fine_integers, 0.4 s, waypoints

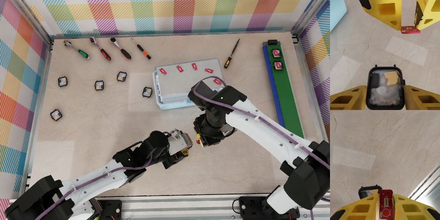R 215 -78 126, -20 17 -96, -92 -37 13, 13. L 206 -11 89, 33 -73 -60, -90 -43 3, 37. Camera 28 38 902, 36 1 -93, -2 -100 -2
21541,-7799,12611,-25496,17490,4143,1275,20587,-1084,8924,20697,-12854,10100,3661

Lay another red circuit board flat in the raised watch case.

22379,-6420,14463,-24580,16519,3769,0,21113,-3208,11470,19656,-12910,10880,0
